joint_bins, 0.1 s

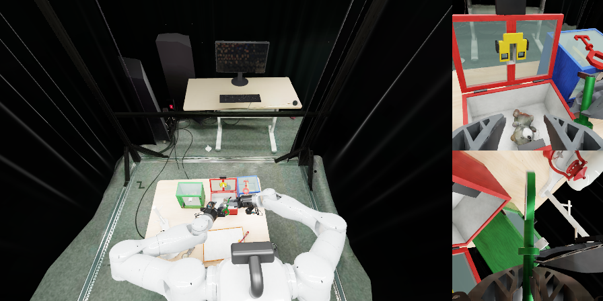R joints -33 -46 4 -92 -87 -21 -23, 422 54 211, 13 91 -40, -68 37 63, 8. L joints 35 -21 5 -128 -82 -1 40, 417 113 202, 77 -35 -54, -33 -93 13, 32. Camera -57 72 1274, 64 -1 -77, -3 -100 -1

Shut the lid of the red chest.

126 131 128 132 131 128 119 0 127 116 125 133 128 127 142 136
